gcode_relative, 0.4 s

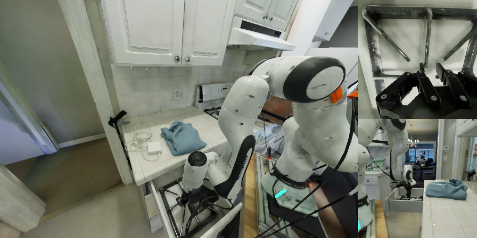R 385 275 -147, 1 1 -100, 52 86 2, 27. Camera 317 564 527, 40 -77 -50, -87 -49 6

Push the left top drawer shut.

G91 G1 X-8.3 Y7.7 Z83.9 A-3.7 B-2.6 C0.8 S26.1
